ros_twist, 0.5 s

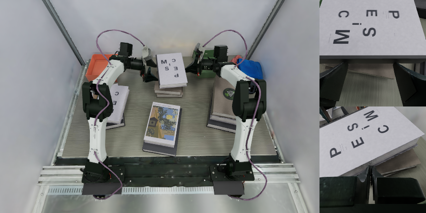R 531 -122 158, 30 92 -23, 94 -33 -11, 0. L 516 52 159, 9 -95 -31, -100 -8 -4, 92. Camera -112 24 853, 50 1 -87, -1 -100 -2

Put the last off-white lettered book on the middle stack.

right_twist: {linear: {x: -0.238, y: 0.007, z: 0.022}, angular: {x: -0.02, y: -0.05, z: -0.05}}
right_gripper: {position: 0.000}
left_twist: {linear: {x: -0.213, y: 0.047, z: 0.018}, angular: {x: 0.04, y: 0.04, z: -0.16}}
left_gripper: {position: 0.093}
